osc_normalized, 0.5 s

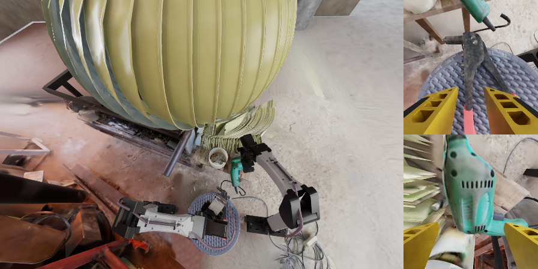R 327 -176 89, 12 6 -99, -95 -28 -13, 93. L 56 -21 85, 42 -27 -87, -51 -86 2, 37. Camera 53 5 887, 48 11 -87, 12 -99 -6

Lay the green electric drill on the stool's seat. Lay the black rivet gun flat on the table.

[0.019, 0.003, -0.167, -0.040, 0.084, 0.013, -1.00, 0.030, -0.032, -0.152, 0.001, -0.005, 0.017, 0.23]
